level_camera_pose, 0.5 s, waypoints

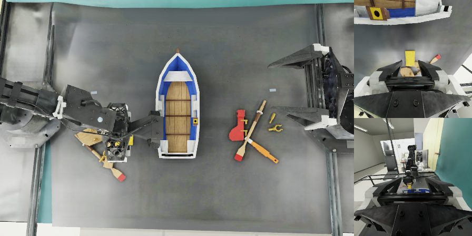R 171 494 148, -100 -8 2, 2 4 100, 78. L -181 770 83, -6 100 -7, 2 -7 -100, 50. Camera 816, -3 98 18, 100 3 0
R543624287400492502502504600078 L455692271494600493502493400050

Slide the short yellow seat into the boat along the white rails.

R543623287 L454695271492600494501494400049
